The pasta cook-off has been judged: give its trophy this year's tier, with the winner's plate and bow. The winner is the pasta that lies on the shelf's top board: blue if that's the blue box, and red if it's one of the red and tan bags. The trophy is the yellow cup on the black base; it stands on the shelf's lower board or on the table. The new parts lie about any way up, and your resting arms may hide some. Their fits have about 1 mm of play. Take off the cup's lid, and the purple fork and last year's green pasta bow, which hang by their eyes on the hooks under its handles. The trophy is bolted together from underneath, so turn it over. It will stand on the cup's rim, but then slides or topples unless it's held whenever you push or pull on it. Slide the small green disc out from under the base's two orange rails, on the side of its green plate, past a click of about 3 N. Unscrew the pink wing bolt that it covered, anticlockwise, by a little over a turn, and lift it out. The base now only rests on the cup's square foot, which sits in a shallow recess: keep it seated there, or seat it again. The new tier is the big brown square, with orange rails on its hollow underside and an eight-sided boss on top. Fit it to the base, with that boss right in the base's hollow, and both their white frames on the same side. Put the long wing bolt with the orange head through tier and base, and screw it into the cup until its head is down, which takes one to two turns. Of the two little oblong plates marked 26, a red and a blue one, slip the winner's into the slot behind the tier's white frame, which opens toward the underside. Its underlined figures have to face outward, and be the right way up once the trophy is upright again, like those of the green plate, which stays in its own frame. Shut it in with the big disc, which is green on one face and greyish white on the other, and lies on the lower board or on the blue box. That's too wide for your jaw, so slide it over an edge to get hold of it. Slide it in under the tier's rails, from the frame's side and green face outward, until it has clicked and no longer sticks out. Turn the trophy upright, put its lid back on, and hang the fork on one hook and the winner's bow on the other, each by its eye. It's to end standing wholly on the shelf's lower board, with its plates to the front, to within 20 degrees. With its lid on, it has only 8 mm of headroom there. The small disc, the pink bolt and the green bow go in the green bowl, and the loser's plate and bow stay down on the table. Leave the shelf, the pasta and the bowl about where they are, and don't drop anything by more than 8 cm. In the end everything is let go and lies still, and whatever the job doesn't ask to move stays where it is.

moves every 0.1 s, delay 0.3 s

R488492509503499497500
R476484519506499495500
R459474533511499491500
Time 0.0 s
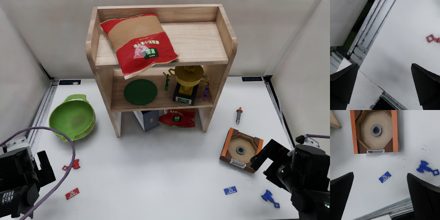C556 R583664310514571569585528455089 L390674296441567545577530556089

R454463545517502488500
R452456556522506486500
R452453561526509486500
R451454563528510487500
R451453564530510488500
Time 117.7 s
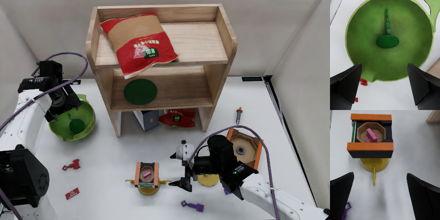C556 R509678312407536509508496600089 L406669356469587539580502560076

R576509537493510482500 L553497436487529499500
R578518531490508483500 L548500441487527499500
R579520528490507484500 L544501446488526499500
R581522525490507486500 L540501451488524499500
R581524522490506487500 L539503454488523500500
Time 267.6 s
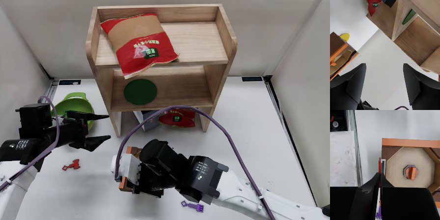C556 R480659289428569503504500600002 L455646331557556560497428570062

hold
hold
hold
hold
hold
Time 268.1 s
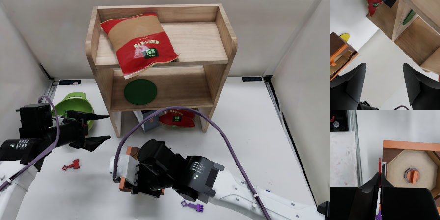C556 R479661289428569502503501600002 L455646331557557560497429570062

R501502501
R502504501
R502507501
R501506502501502500499
R500505503
R499503504502502502499
R499500504502502502499
R500497504502502502499
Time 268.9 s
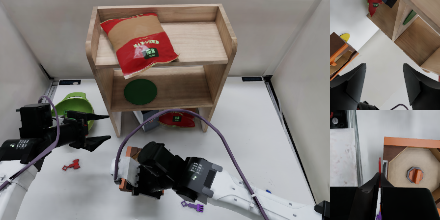C556 R480664288429571501503502600002 L455647331557557560497429570062

R500494505502502502499
R500493505502502502499
R501494505
R501494506
R501494505
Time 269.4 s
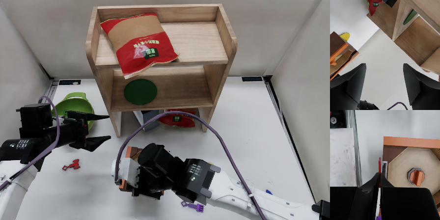C556 R480666289429570501503501600002 L455647331557557560497429570062

R501495505
R501495504
R501494504
R501495504
R501495503
R501495503
R500496502
R499496500
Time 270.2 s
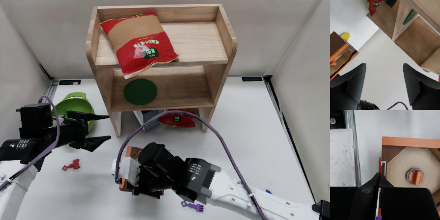C556 R480666289429570502504501600002 L455647331557557560497429570062

R499497499
R499498499
R499498499
R499498499
R499498499
hold
R499499499
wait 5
R501499500
R502499500
R503499499
R504499499
R505501498
R506503498
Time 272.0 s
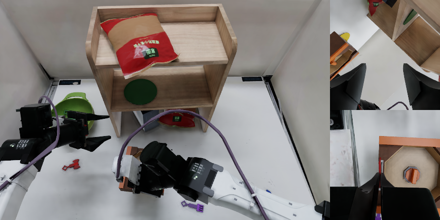C556 R480664290428569504505500600002 L455647331557557560497429570062

R507505499
R508507499
R509508499
R510510499498500498499
R510511499498500497499
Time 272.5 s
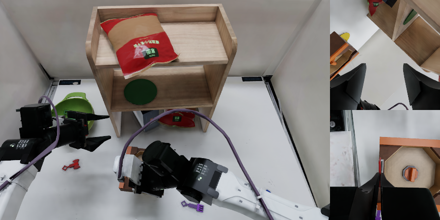C556 R481662290426568505505499600002 L455647331557557560497429570062

R509513498497500497499
R506513499497499497499
R506513498497499497499
R506513498497499497499
R506513498497499497499
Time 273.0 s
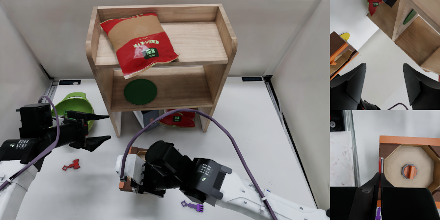C556 R482661290426567506506498600002 L455646331557557560497429570062

R505512498498499497499
R503508498
R501504498
R500502498
R500502499
R501502499
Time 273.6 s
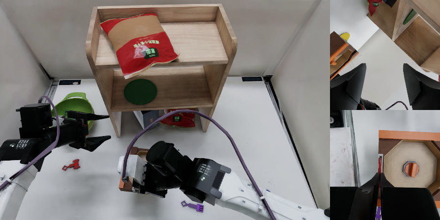C556 R483663290427569505506499600002 L455646331557557560497429570062

R501502499
R501502499
hold
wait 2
R500502500499501498499
R499502501499502496499
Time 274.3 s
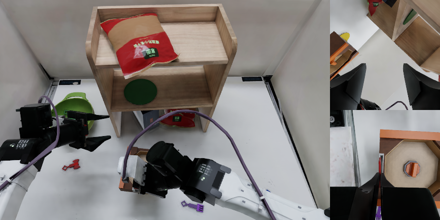C556 R484664290428569504505500600002 L455646331557557560497429570062

R499503501499504494499
R498502502499505493499
R498501504499506493499
R498500503499506493499
R498500503499505493499
R498500503500504493499
R498501503500503492499
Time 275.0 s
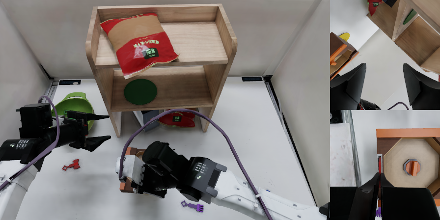C556 R484665290432573505508501600002 L455646331557557560497429570062

R498500503500502492499
R498500503500502492499
R499500503500502492499
R499501503500502493499
R499501503501502492499
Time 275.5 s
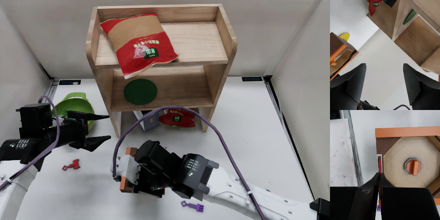C556 R483665290439579504509502600002 L455646331557557560497429570062

R499502503501501492499
R499502503501501492499
R499503503501501493499
R499503503501501495499
R499504502501500496499
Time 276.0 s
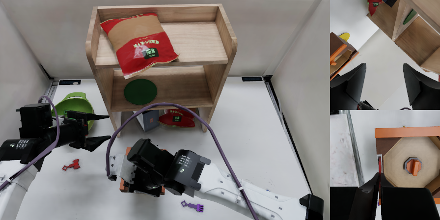C556 R483666290444583503509502600002 L455646331557557560497429570062

R499505502502500497499
R499506502502500497499
R499507502502500497499
R499507502501500497499
R499507502501500497499
R499507502501500497499
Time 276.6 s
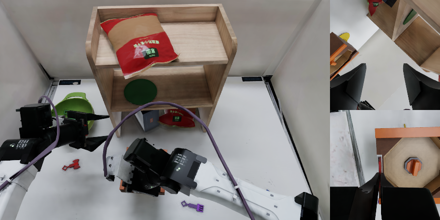C556 R483666290446584503509502600002 L455646331557557560497429570062

R499507502501500497499
R499507503501500497499
R499506503
R500503502
R500497502
R500496502
R500496502
R500496501
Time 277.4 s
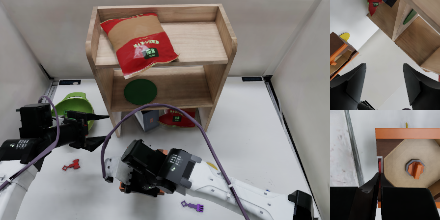C556 R482668290449586502508502600002 L455646331557557560497429570062

R500497501
R499497501
R499497501
R499497500
R499497500
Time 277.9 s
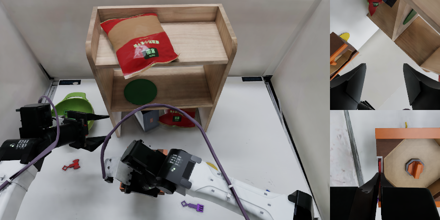C556 R483668290449586503508501600002 L455646331557557560497429570062

R499498500
R499498500
R499498499500500501540
R499498499500500501540
R499498500500500501540
R499498500500500501523
R499498500500500501519
R499498499500500501511
R499498499
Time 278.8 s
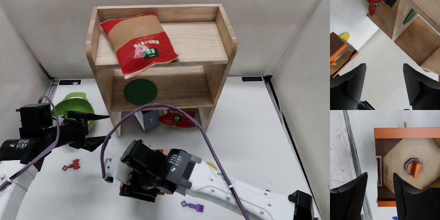C556 R483668290449586504508501600051 L455646331557557560497429570062

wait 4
R499493500
R500488500
R500481500
R503480498
R513480497498503499500
R522481498497506499500
